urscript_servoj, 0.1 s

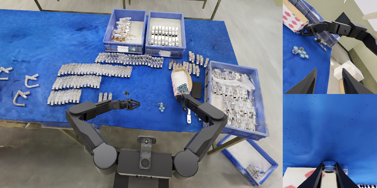R joints -84 40 113 -73 76 20 -33, 592 -287 13, 45 8 -89, -17 98 0, 22. L joints 78 -46 -110 89 118 -45 -4, 431 67 166, 10 -99 -1, -70 -8 71, 44. Camera -111 19 1220, 52 3 -86, 7 -100 1
servoj([-1.4582, 0.7020, 1.9727, -1.2799, 1.3193, 0.3522, -0.5822]) # right
rq_move(200) # right
servoj([1.3591, -0.8022, -1.9158, 1.5464, 2.0555, -0.7883, -0.0681]) # left
rq_move(144) # left

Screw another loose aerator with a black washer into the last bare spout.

servoj([-1.4514, 0.6808, 1.9707, -1.2907, 1.3172, 0.3542, -0.5811]) # right
rq_move(230) # right
rq_move(142) # left
